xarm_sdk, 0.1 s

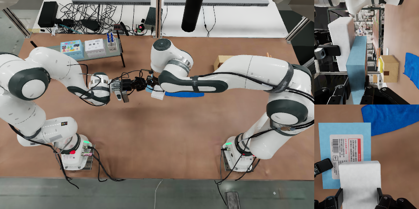R 266 1 305, -1 1 -100, -30 -95 0, 59. L 330 54 265, 10 -100 0, 0 0 -100, 27. Camera -204 25 1159, 40 -2 -91, 1 -100 2
right.set_servo_cartesian([266.4, 0.6, 305.3, -179.8, 0.8, -17.6])
right.set_gripper_position(567)
left.set_servo_cartesian([330.2, 53.6, 264.8, -90.3, -0.2, -174.4])
left.set_gripper_position(254)

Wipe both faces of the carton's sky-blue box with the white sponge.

right.set_servo_cartesian([269.8, 2.1, 302.2, -180.2, -0.2, -17.4])
right.set_gripper_position(191)
left.set_servo_cartesian([330.8, 52.4, 264.6, -90.2, -0.2, -174.8])
left.set_gripper_position(1)
